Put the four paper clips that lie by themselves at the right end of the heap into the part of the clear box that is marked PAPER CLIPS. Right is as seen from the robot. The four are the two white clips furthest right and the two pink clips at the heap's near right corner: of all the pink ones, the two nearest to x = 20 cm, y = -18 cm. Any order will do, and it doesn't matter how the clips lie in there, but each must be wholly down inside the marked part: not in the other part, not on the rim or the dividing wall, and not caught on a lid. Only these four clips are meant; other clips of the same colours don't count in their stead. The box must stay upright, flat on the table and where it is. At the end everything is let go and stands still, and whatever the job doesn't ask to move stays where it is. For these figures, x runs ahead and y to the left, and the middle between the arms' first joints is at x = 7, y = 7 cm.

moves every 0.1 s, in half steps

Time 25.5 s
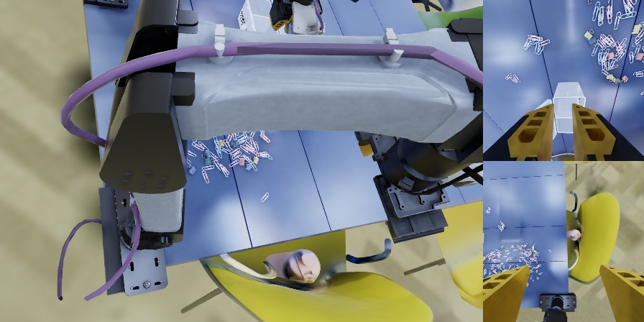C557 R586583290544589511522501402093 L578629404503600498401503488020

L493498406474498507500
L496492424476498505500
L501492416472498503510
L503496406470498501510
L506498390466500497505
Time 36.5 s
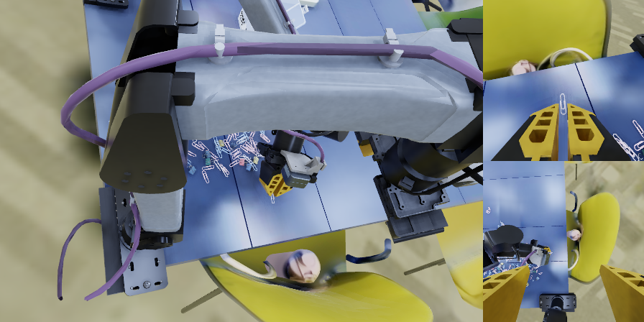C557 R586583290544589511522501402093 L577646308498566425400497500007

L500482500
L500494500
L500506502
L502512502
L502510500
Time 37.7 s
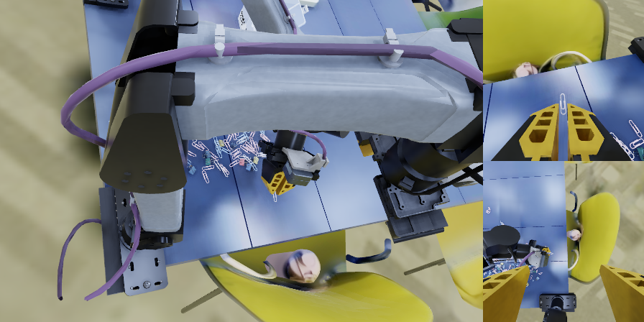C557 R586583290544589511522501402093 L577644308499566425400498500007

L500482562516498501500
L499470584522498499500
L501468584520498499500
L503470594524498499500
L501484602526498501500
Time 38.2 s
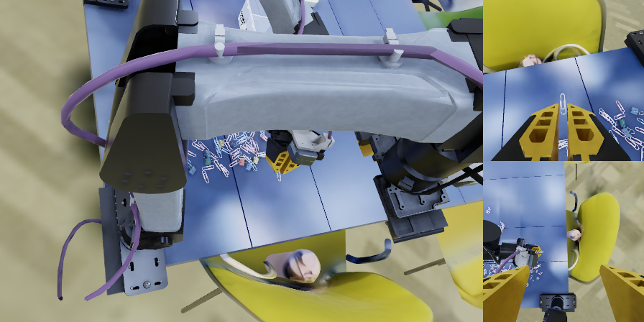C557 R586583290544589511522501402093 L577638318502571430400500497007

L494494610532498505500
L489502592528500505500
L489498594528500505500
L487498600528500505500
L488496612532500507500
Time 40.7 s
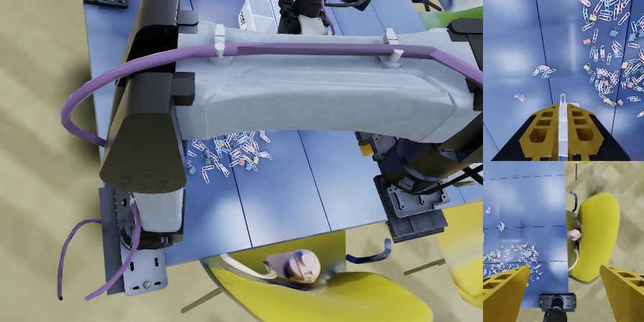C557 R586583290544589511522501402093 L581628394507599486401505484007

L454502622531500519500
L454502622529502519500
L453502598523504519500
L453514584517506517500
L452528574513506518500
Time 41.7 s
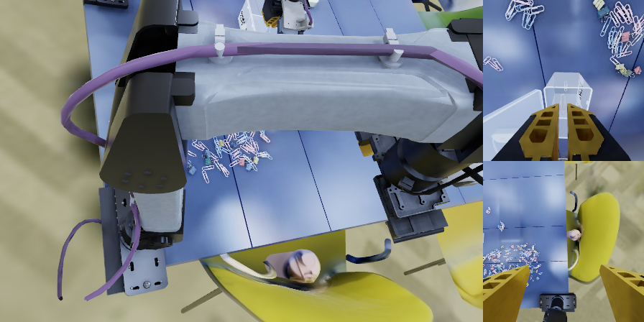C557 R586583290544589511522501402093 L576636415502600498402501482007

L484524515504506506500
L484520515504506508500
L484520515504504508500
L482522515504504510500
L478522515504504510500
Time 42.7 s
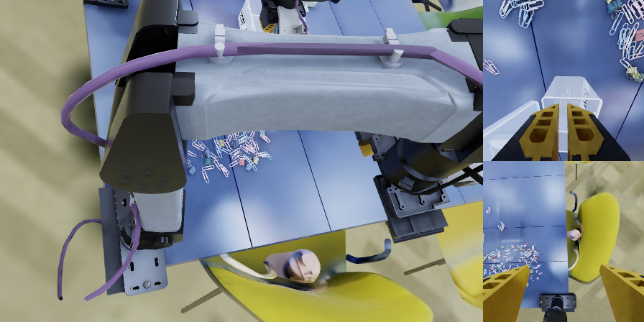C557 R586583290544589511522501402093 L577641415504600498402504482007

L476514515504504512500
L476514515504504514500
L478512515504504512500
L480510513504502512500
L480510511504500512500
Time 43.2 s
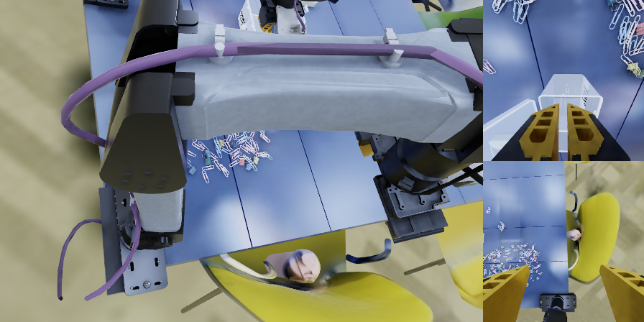C557 R586583290544589511522501402093 L576641416503600499401502484007

L482510507502500510500
L488510502502500508500
L492508502
L496508500
L498508500
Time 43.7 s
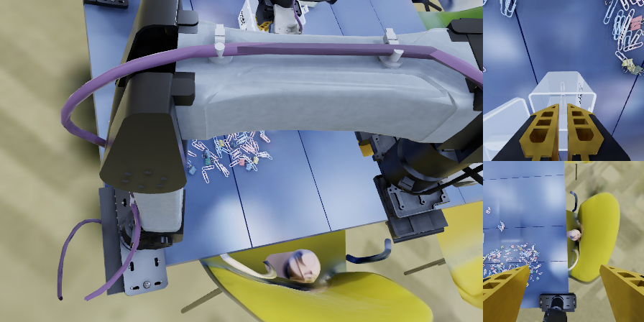C557 R586583290544589511522501402093 L574642417499600500401499484007

L500506500
hold
hold
hold
L502500500500500498514
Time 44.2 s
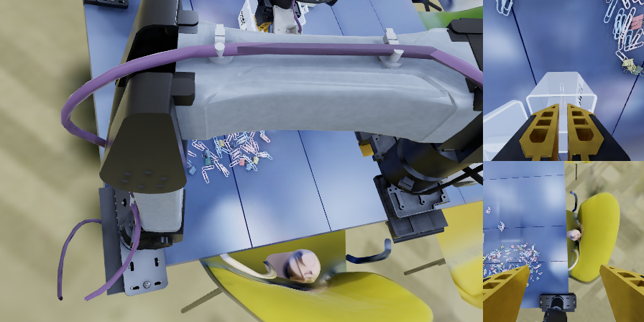C557 R586583290544589511522501402093 L574643417498600500401498484009

L502500498500500498506
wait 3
L504498498
L504498498
L504486498
L504474498
L504456500500500498507
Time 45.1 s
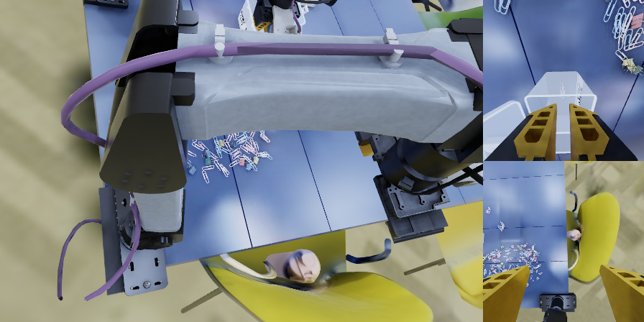C557 R586583290544589511522501402093 L573643417498600500401498484014

L504438500500500498507
L506416492
L501404484
L501420458
L496444432498498502500
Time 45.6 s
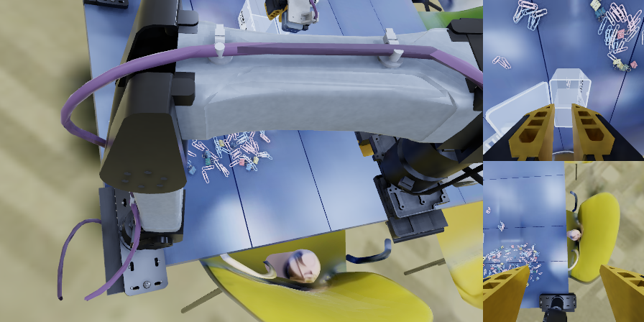C557 R586583290544589511522501402093 L577630414502600500401502485019

L491470416498496506500
L487492410496490508500
L485498412494486508500
L485496408492482504500
L488492428490484502500
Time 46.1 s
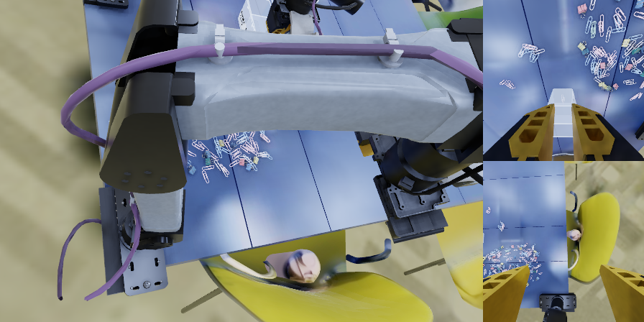C557 R586583290544589511522501402093 L576629398501600500401501484019

L484494426488484502500
L479498421486484502500
L477502407486484500500
L481500415486488500500
L481504413484486499500
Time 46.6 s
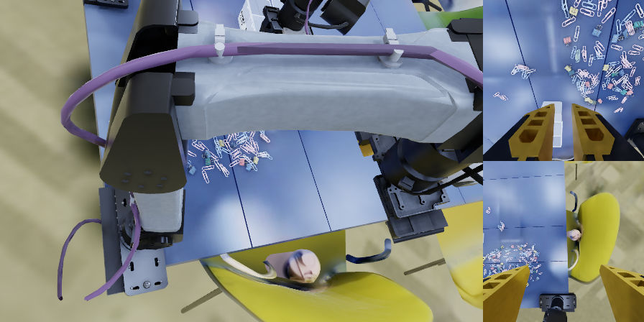C557 R586583290544589511522501402093 L570630385500600498402499480019

L483506413482484497500
L479508403482482495500
L481510419484486499500
L477508415482486499500
L477510415482484499500
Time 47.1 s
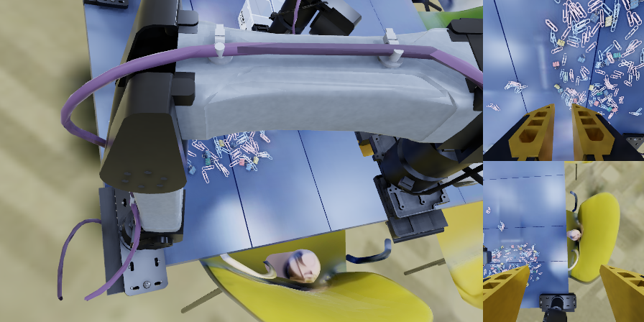C557 R586583290544589511522501402093 L565631372502600494403501474019

L471516405482484499500
L475514419484488499500
L475516415484488499500
L477518413484484499500
L473520403482484499500
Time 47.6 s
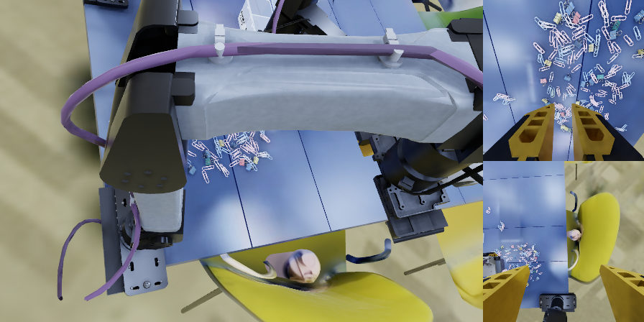C557 R586583290544589511522501402093 L559634359504600491405501469019

L477516417484486499500
L479514415482486499500
L481516413482484499500
L479520401482484497500
L483512413482488497500
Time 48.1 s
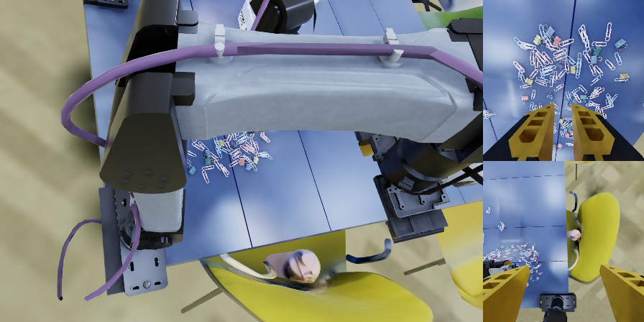C557 R586583290544589511522501402093 L552640347505599489407500464019

L485506406480488495500
L493500402480486493500
L492504392478484493500
L486510388480486493500
L487512400482486493500
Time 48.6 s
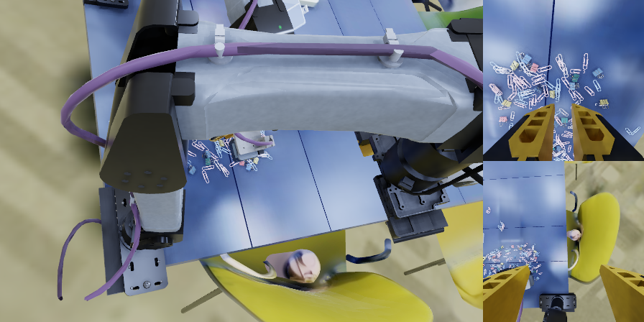C557 R586583290544589511522501402093 L546645333506599484408499460019

L493506412482486491500
L504496434484488493500
L510494440484488493500
L512492442486490492500
L508496444488492492500
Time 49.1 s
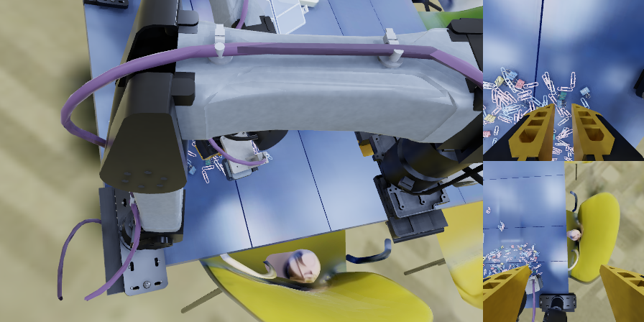C557 R586583290544589511522501402093 L545647324508598481410499456019

L502496448488494492500
L500496454490496492500
L505494456490496492500
L508494454488496492500
L507494456490496494500
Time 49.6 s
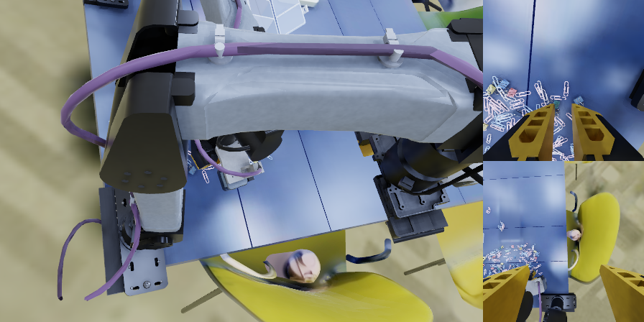C557 R586583290544589511522501402093 L543649320509598481410500456019

L507494460490496494500
L507490464490496494500
L503490474492496496500
L505488476492496496500
L505490476492496496500
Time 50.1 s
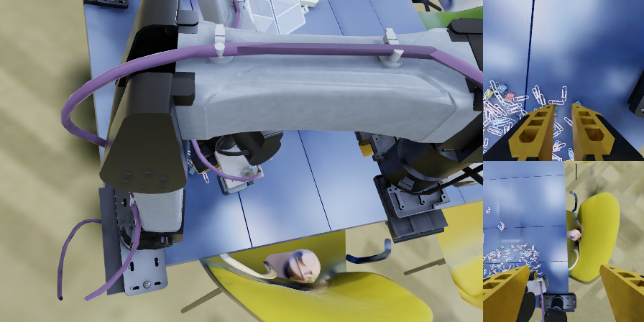C557 R586583290544589511522501402093 L543649318509597480411499455019

L505490476492498496500
L503492480494498496500
L504494486496498496500
L504496490
L506498494
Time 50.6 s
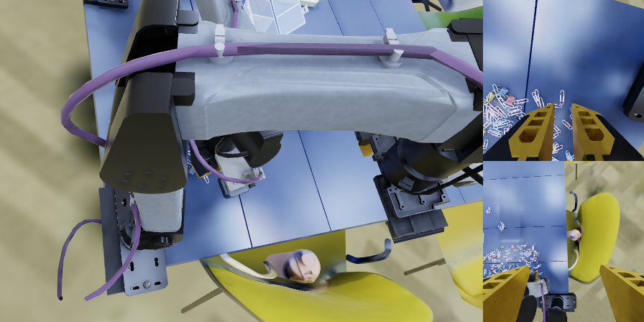C557 R586583290544589511522501402093 L544648316511597478411500454019

L506500496
L504500496
hold
hold
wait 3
L500508504
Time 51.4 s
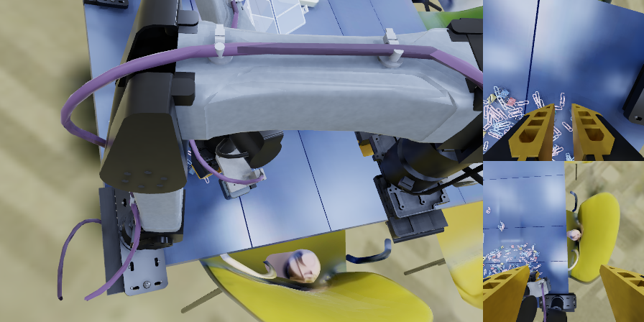C557 R586583290544589511522501402093 L544648315512597477411500454019

L498518506
L498528508500502500500
L496534514
L496524512
L500514506
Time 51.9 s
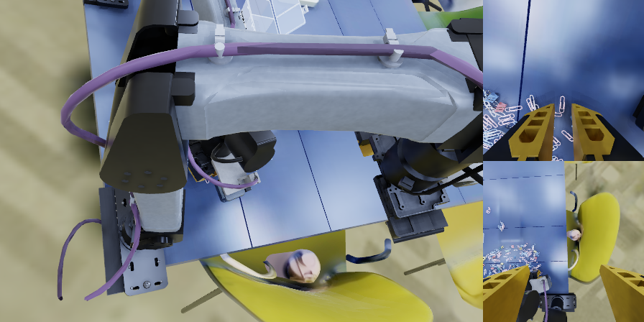C557 R586583290544589511522501402093 L544654316512597477411500454019

L500512504
L500510506
L498516510
L496518512
L496516512
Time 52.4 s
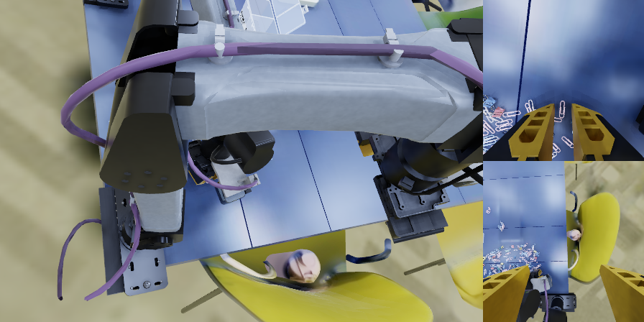C557 R586583290544589511522501402093 L544655315513596476411500454019

L496512512
L496510512
L496510512
L496510514
L496508512
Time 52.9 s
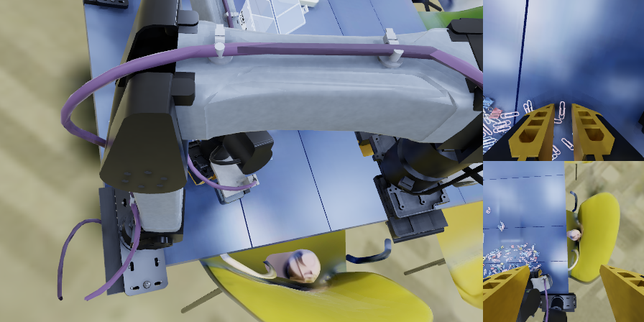C557 R586583290544589511522501402093 L544656315513596476411500454019

L496506510
L494506510
L494506510
L494506508
L494506508504502504500
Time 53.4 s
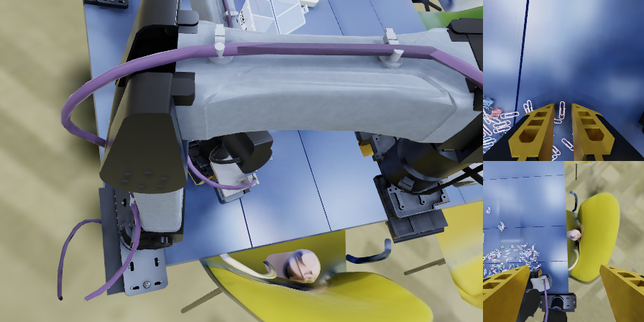C557 R586583290544589511522501402093 L544655315513596475411500454019

L494506508
L494504508
L494504506
L496504506
L496504506
L496504506
L496504506
L496504506
L496504504
L494504504
L494504504
L496504506
L496504506504500502488
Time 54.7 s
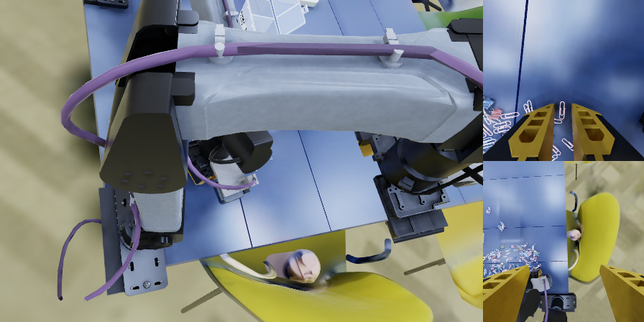C557 R586583290544589511522501402093 L544655315513596475411500455016

L496504506504500502488
L498504504502500500495
L502504502
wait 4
L502496496
L504490490
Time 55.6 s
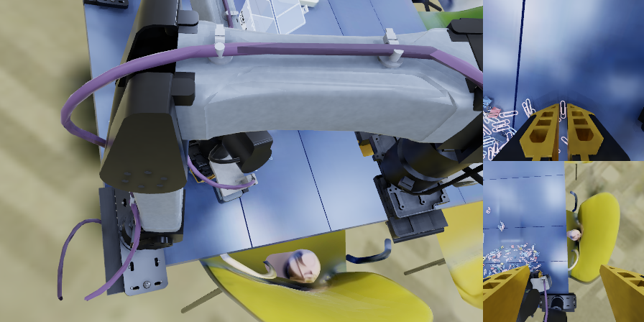C557 R586583290544589511522501402093 L543656316512596476411500455007

L504474490
L508460486
L509444484
L513426476490500494500
L519422469486500492500
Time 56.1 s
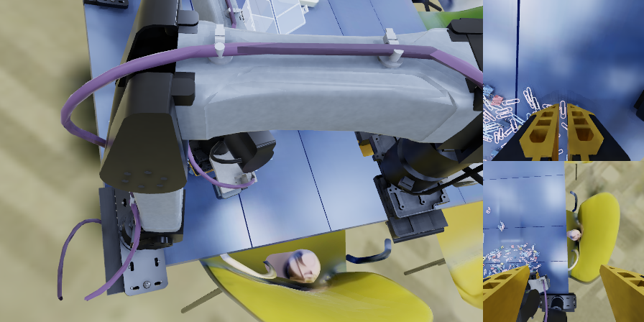C557 R586583290544589511522501402093 L542652318508598483411499455007

L519426465484500491500
L517446469486500492500
L515460469486500492500
L517466467484498493500
L519466465484500491500
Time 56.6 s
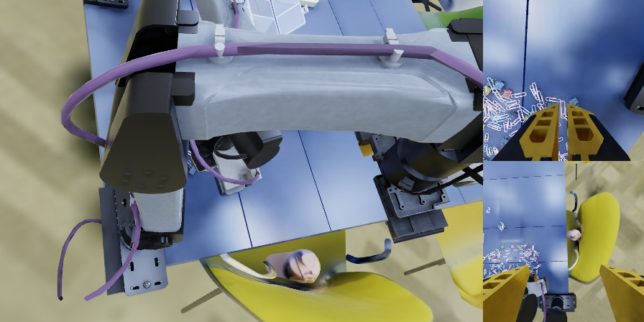C557 R586583290544589511522501402093 L542649319507598484411499455007

L521464463482498491500
L521464463482498491500
L519466465482500491500
L513476474486500492500
L511482480490500494500
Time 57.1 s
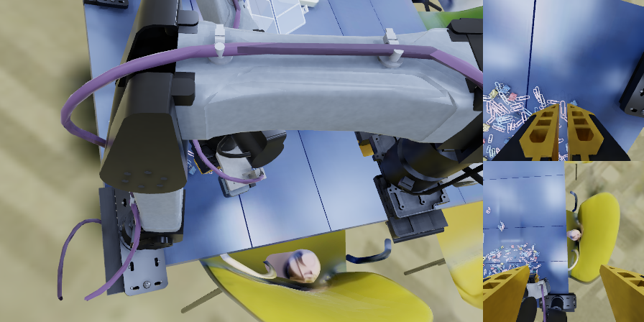C557 R586583290544589511522501402093 L543647316509598480411500455007

L509484484492500494500
L508486488492500496500
L504492494
L502494498
L498496502
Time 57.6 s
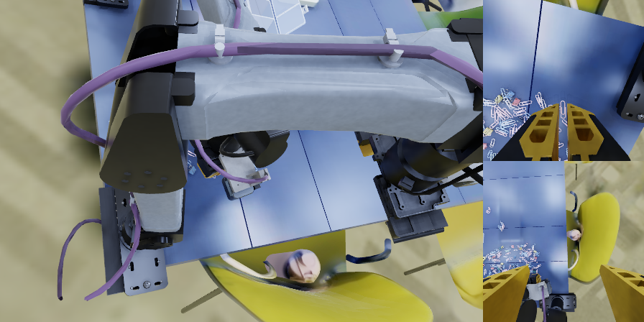C557 R586583290544589511522501402093 L544645314511596476411500455007

L496498504
L498498504
L498498504
L498494504
L498494502
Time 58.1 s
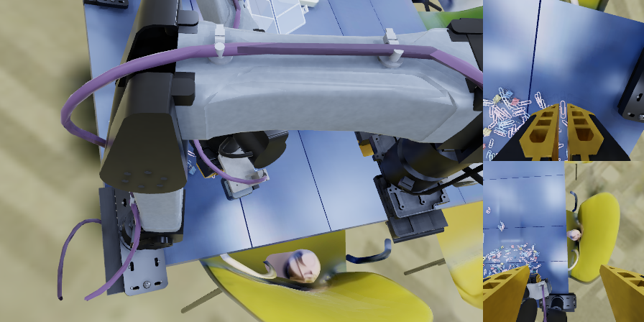C557 R586583290544589511522501402093 L544646315511597477411500455007

L498492500
L500488500
L500488500
L507484516500500500500
L511478532502502500500
L518470553504506500500
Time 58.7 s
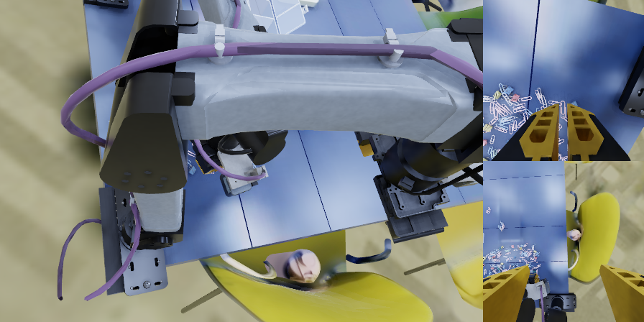C557 R586583290544589511522501402093 L544645317510597479410500456007

L528464571504508502500
L528470565502506502500
L526474565502508504500
L520480567504512506500
L518482573506514506500
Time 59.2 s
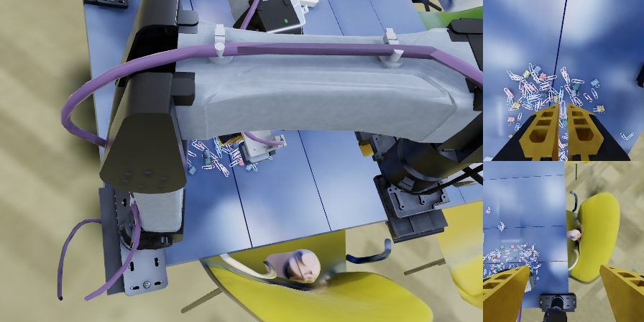C557 R586583290544589511522501402093 L551639331511598481409502458007

L512486558504512506500
L514486562504512508500
L512488566506514510500
L515490580508514512500
L510492568506512512500
